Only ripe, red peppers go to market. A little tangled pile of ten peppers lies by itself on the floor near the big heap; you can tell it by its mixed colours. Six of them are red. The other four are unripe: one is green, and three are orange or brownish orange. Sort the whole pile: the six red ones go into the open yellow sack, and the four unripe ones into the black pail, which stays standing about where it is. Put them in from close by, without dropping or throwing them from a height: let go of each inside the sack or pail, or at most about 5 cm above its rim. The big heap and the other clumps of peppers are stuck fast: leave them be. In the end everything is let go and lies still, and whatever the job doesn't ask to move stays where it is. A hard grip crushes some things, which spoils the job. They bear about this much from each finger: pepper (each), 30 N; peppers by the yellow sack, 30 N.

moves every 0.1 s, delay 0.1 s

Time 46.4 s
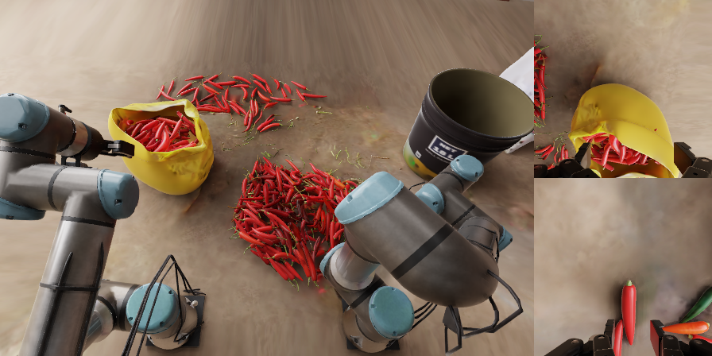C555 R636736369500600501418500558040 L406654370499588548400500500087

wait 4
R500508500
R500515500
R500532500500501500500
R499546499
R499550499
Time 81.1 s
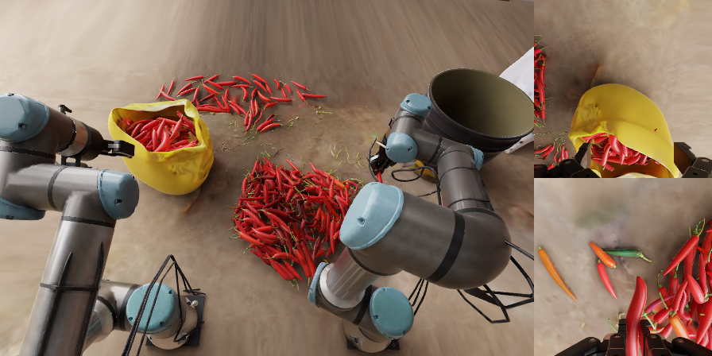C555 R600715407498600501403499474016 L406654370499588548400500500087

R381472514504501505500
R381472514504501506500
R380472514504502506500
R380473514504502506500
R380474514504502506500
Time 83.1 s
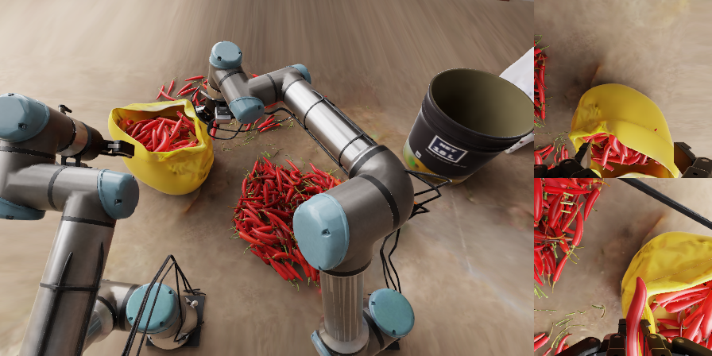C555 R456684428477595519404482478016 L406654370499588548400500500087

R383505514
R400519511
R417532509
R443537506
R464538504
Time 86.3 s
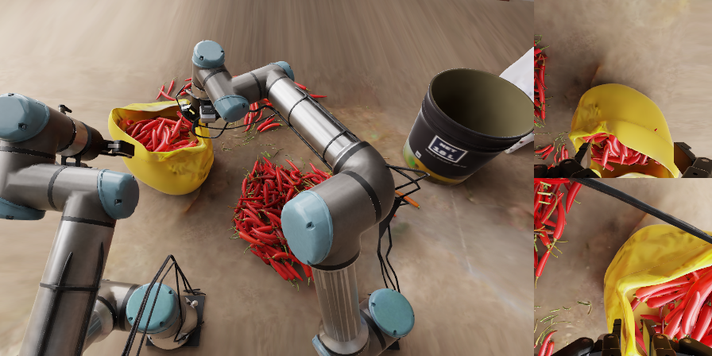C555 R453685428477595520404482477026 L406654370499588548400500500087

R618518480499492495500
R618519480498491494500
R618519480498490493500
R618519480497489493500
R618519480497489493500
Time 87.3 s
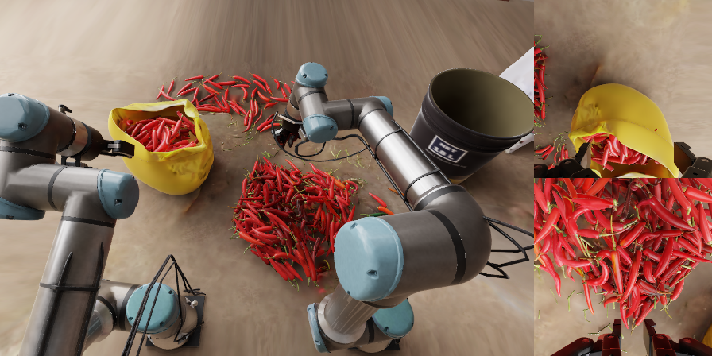C555 R524697417487599511409493459026 L406654370499588548400500500087

R614534480496489493500
R613538481496489494500
R612541481496489494500
R610545482496488494500
R609548481496488494500
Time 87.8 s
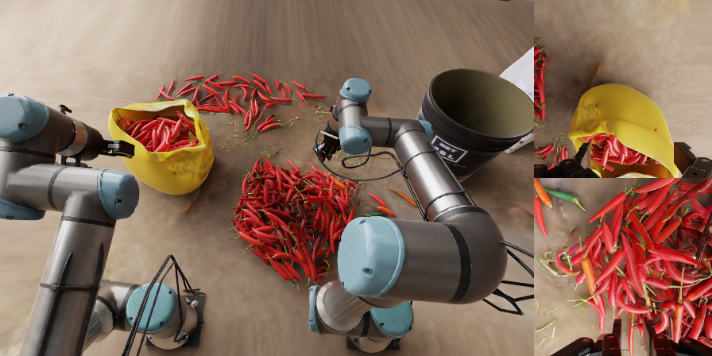C555 R558707411493600506414497449026 L406654370499588548400500500087

R608551481496489494500
R607552481496490495500
R605553482497492496500
R603553482497494497500
R592548484498495498500
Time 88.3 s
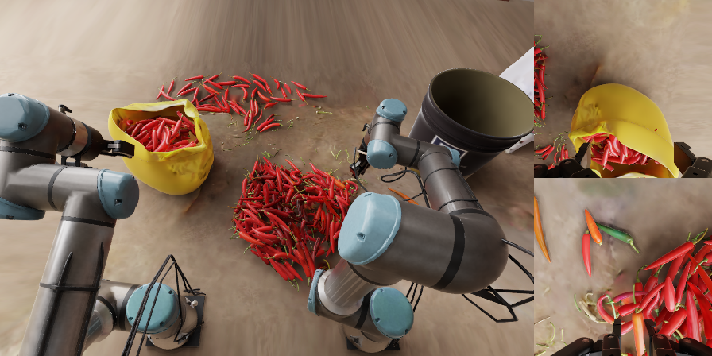C555 R590722406498600501420499440026 L406654370499588548400500500087

R582543485499497498500
R564534488
R550526491
R533517494
R520511496
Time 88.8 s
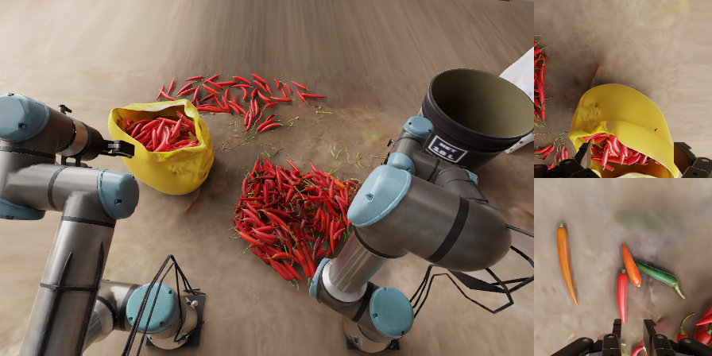C555 R613734402500600500422500437026 L406654370499588548400500500087

R510506497
R505504498
R502502499
R501501499
hold
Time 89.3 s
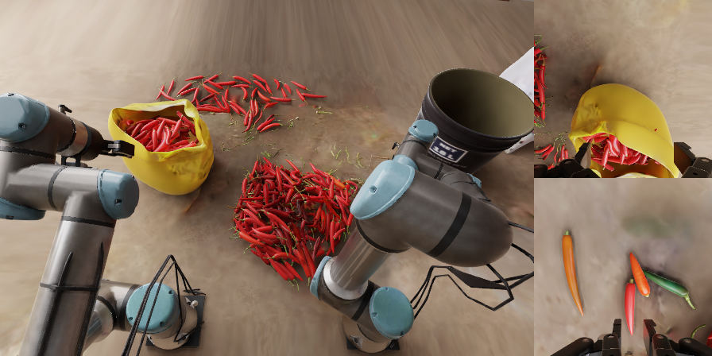C555 R617736401500600500422500437026 L406654370499588548400500500087

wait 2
R500508500
R500516500
R499532500
R499546500
R499550500
R499549500
R499540500
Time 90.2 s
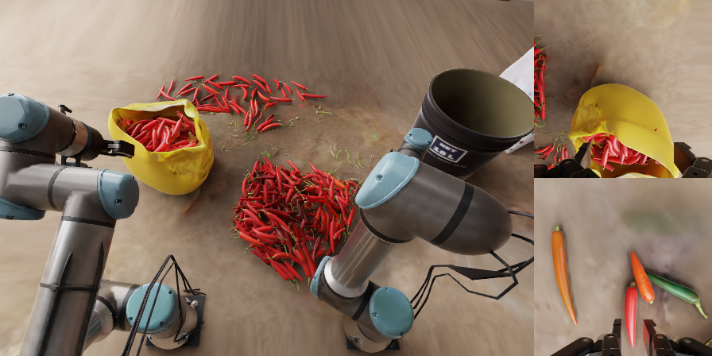C555 R617746401500600500422500437026 L406654370499588548400500500087

R499532500
R499522501
R500514501
R500509501
R500505500
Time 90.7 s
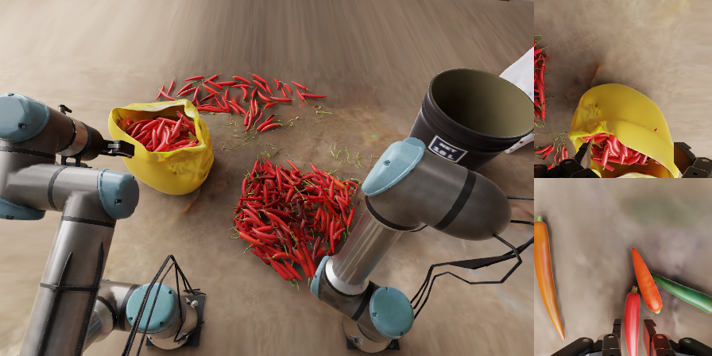C555 R617755401500600500422500437026 L406654370499588548400500500087

R499503500500500500489
R499502500500500500489
R499501500500500500489
hold
R500495501500500500494
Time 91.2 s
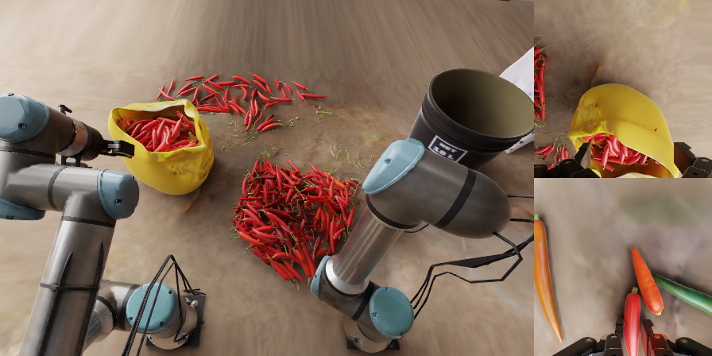C555 R617756401500600500422500437018 L406654370499588548400500500087

R500490501
R500476501
R500463501
R500444501
R500429501
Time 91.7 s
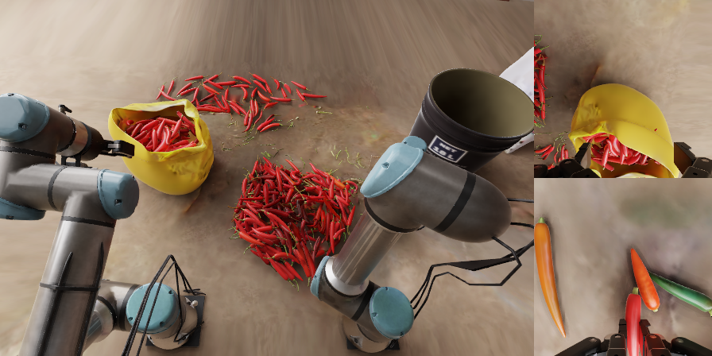C555 R617752400500600500422500437015 L406654370499588548400500500087

R500420501
R500416501
R500428500
R500441500
R500460500
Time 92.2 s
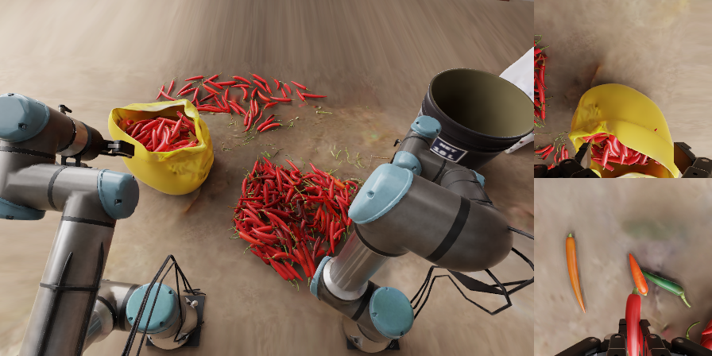C555 R617730401500600500422500437015 L406654370499588548400500500087

R500475500
R500486501
R501492501
R501496501
hold
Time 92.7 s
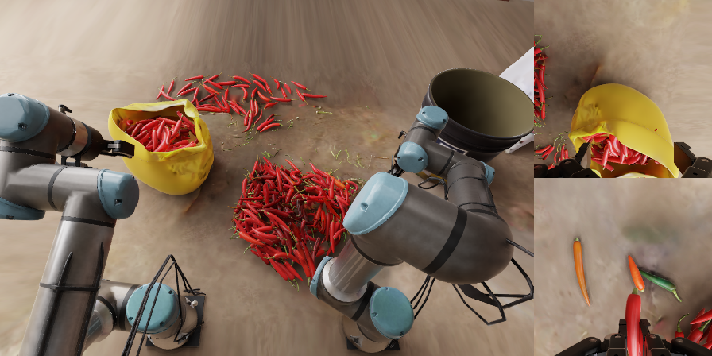C555 R617722401500600500422500437015 L406654370499588548400500500087

hold
hold
R500502500
R500502500
R500502499
R499502499
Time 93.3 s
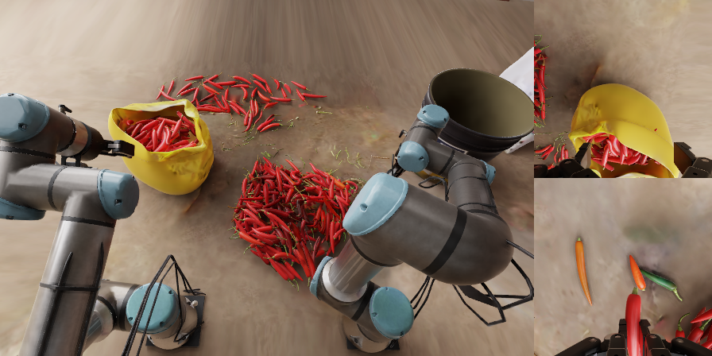C555 R617721401500600501422500437015 L406654370499588548400500500087

R499502499
hold
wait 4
R489496502
R478493504
R453486510500501501500
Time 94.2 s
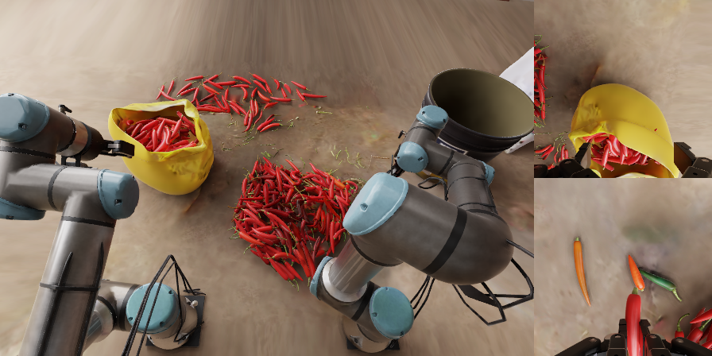C555 R616722401500600500422500437015 L406654370499588548400500500087

R431478515
R411472519502503502500
R397468521503505503500
R389466522504507504500
R385465522505508505500
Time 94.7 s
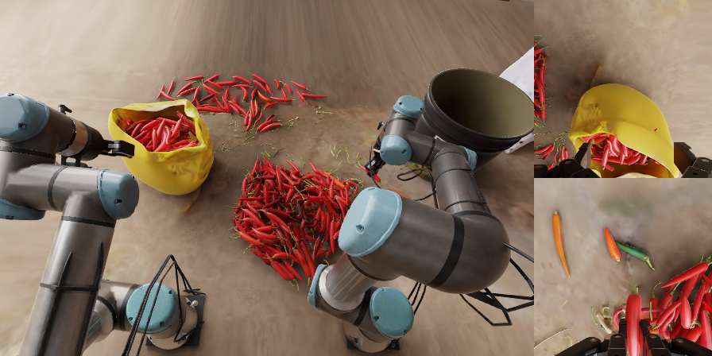C555 R595716406498600501421499439015 L406654370499588548400500500087

R382464523505510506500
R381464523505511507500
R381464523505511508500
R380465523505511508500
R380465523505512508500
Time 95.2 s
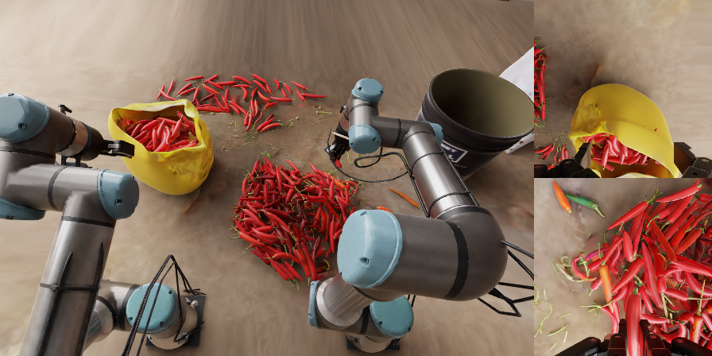C555 R560706413493600506415497447015 L406654370499588548400500500087

R380465523505512508500
R380465523505512509500
R379466523505512509500
R379467523505512509500
R378469523505512509500
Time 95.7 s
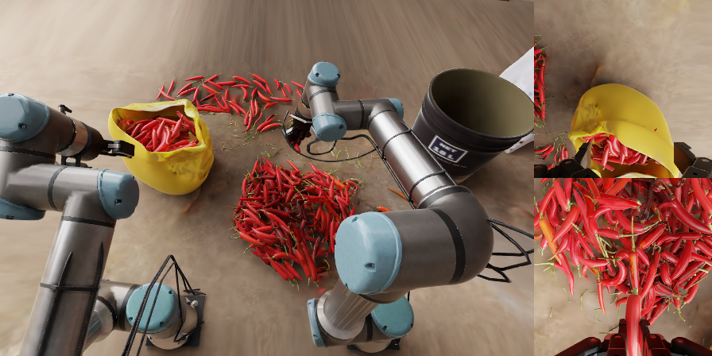C555 R525696421485598513410492458015 L406654370499588548400500500087

R378471524505511509500
R377473524504511510500
R377475524504511510500
R376477524504511510500
R376479523503510509500
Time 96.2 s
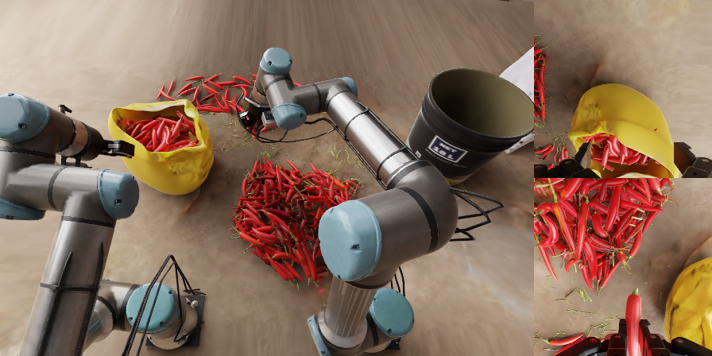C555 R488687429478596520406485468015 L406654370499588548400500500087

R376481523503509508500
R376484523502507506500
R377486523502505505500
R379495523501503503500
R381502522501502502500
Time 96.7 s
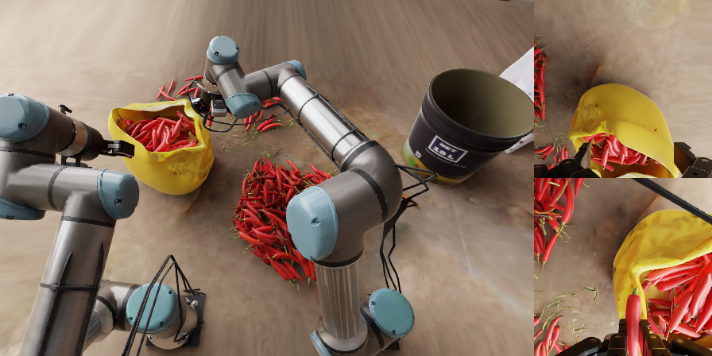C555 R451682437473593524405479476015 L406654370499588548400500500087

R397517519
R414530515
R440535510
R462536506
R479527504
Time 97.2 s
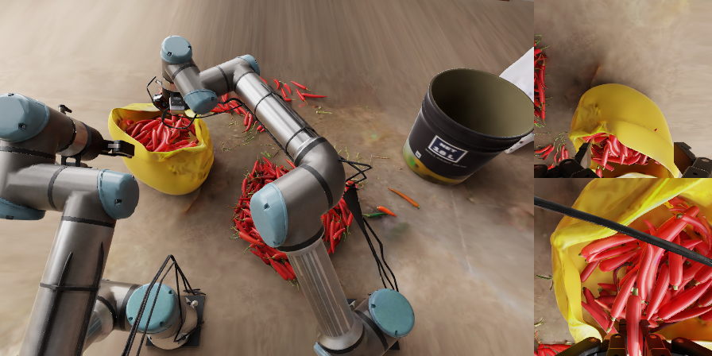C555 R422687443472593525405478477015 L406654370499588548400500500087

R489517502
R494509502
R497504501
R498502501
hold
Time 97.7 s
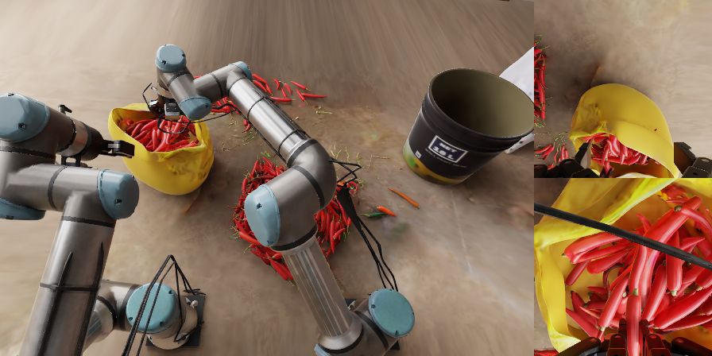C555 R418693443472593525405478477015 L406654370499588548400500500087

hold
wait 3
R501499500500500500519
R501499500500500500519
R503489499500500500519
R505480499500500500519
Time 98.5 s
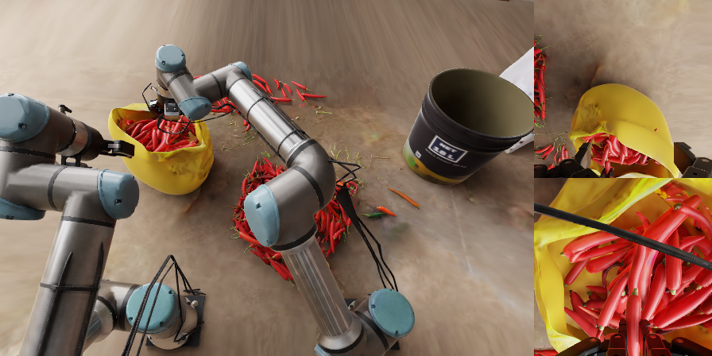C555 R418693443472593526405478477019 L406654370499588548400500500087

R526469492500500500511
R546460487
R571469479
R589481473
R601496469500497499500
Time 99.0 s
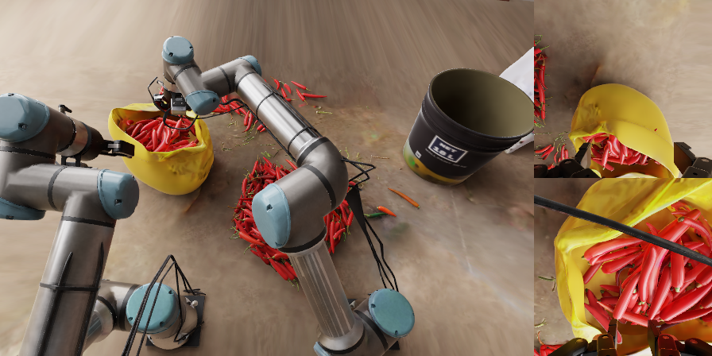C555 R427685441472593525405478477034 L406654370499588548400500500087

R608508467501494497500
R611516465501489495500
R612521465502485493500
R613524464502479491500
R613525464503474489500
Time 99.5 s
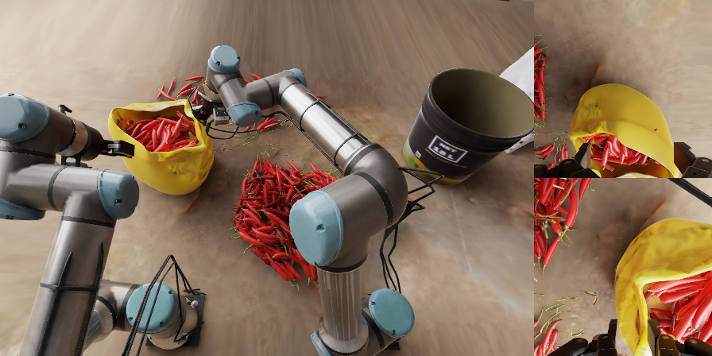C555 R459687431474593524406482470034 L406654370499588548400500500087

R612526464503470488500
R612526464502467487500
R612526464502465487500
R612526464501463487500
R612526464501462487500
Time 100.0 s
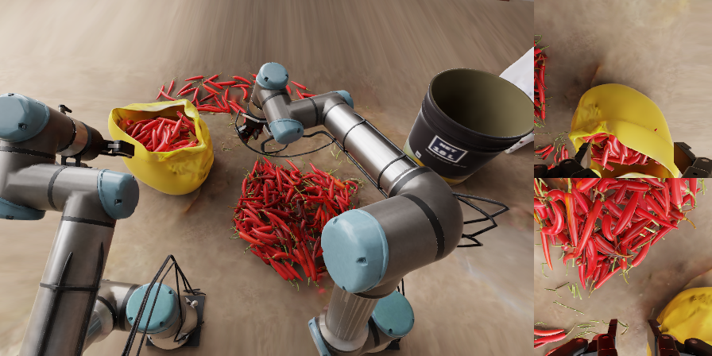C555 R493694421479596519419494442034 L406654370499588548400500500087

R612526464500462487500
R612526464500462488500
R612527464499462488500
R612527464499462489500
R611527464498461489500
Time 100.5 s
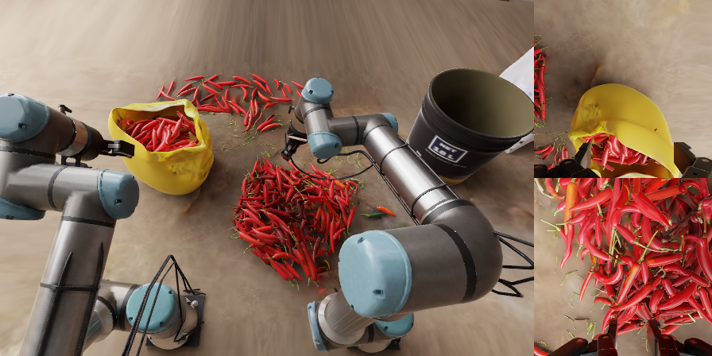C555 R527702410486598513448504415034 L406654370499588548400500500087

R611527464498461490500
R611527464497461490500
R610529464497461491500
R610532464496462492500
R608537465496465493500
